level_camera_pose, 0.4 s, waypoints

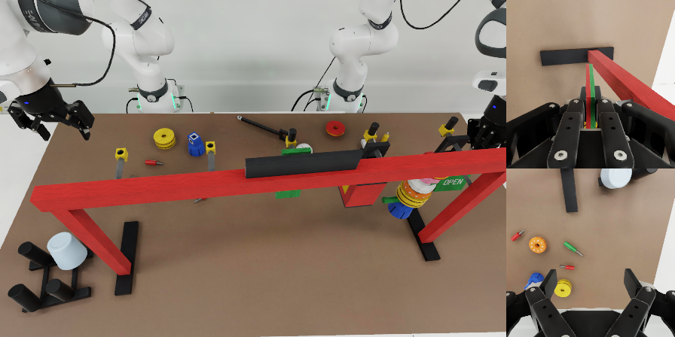R -416 549 478, -1 100 2, -100 -1 -4, 87. L 541 588 453, -6 97 -25, 10 -25 -96, 11. Camera 876, 1 81 58, 100 -2 0
R396637369499600502400499496087 L635647363494597475510475404011

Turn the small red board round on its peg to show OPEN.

R396637369499600502400499496088 L635647365494597474510475404000
